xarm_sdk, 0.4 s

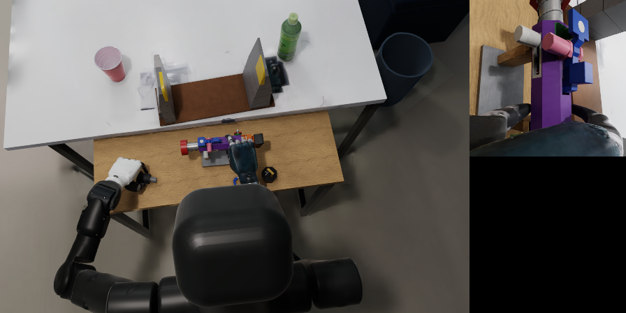R 448 -21 61, 64 49 -60, 69 -1 73, 41, tips -19 92 158, -25 153 172, -25 101 110, -42 106 103, -57 111 98. L 391 265 -30, -9 -30 -95, 96 -29 0, 32, tips 7 92 165, 4 137 180, 26 102 112, 42 102 104, 58 110 101. Camera 7 -12 1219, 32 -2 -95, -11 -99 -1
right.set_servo_cartesian([447.9, -20.5, 61.0, 129.3, -19.8, 111.7])
right.set_gripper_position(462)
right.move_thumb(-19.4, 92.4, 157.6)
right.move_index(-25.0, 153.4, 172.4)
right.move_middle(-24.8, 100.7, 109.6)
right.move_ring(-41.7, 105.6, 103.0)
right.move_little(-57.1, 111.3, 97.9)
left.set_servo_cartesian([390.7, 264.7, -29.8, -179.9, 18.2, 73.1])
left.set_gripper_position(357)
left.move_thumb(6.6, 91.7, 165.0)
left.move_index(3.6, 137.2, 180.5)
left.move_middle(26.0, 101.9, 112.2)
left.move_ring(42.1, 102.5, 103.6)
left.move_little(57.8, 109.6, 101.0)

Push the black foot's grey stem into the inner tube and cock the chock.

right.set_servo_cartesian([447.9, -20.5, 61.0, 129.2, -19.8, 111.7])
right.set_gripper_position(0)
right.move_thumb(-19.4, 91.5, 157.9)
right.move_index(-25.0, 153.7, 172.5)
left.set_servo_cartesian([390.5, 264.9, -30.4, -179.9, 18.2, 73.0])
left.set_gripper_position(0)
